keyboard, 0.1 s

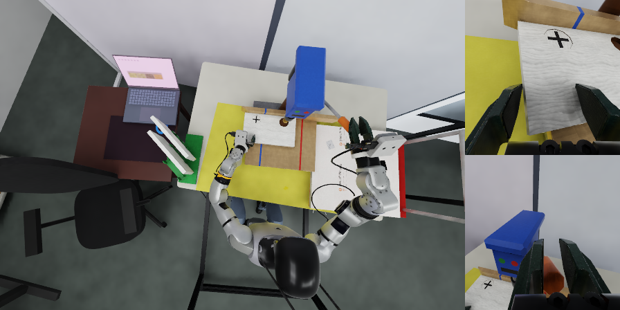R 350 431 155, -9 5 99, 99 -8 9, 17. L 75 770 204, 38 51 77, 93 -26 -28, 60. Camera 884, 0 99 13, 100 0 0

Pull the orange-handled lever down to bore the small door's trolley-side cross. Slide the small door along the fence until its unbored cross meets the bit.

R> x1 L> d10 r1 s1 e1 x1
